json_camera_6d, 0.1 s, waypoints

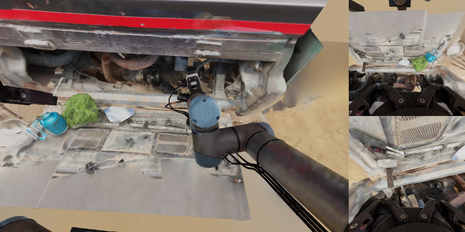R 85 -73 701, 4 -21 98, -96 -28 -2, 80. L -348 -41 425, 4 3 100, -100 -8 5, 88. Camera 763, 0 -52 -85
{"right": {"position": [0.085, -0.073, 0.701], "rotation": [-0.275, 0.937, 0.217, -0.961, -0.277, -0.021], "gripper": 0.080}, "left": {"position": [-0.348, -0.041, 0.425], "rotation": [-0.080, 0.996, -0.031, -0.996, -0.078, 0.047], "gripper": 0.088}}

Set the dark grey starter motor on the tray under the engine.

{"right": {"position": [0.088, -0.071, 0.695], "rotation": [-0.276, 0.936, 0.219, -0.961, -0.277, -0.025], "gripper": 0.080}, "left": {"position": [-0.348, -0.041, 0.425], "rotation": [-0.080, 0.996, -0.031, -0.996, -0.078, 0.047], "gripper": 0.088}}
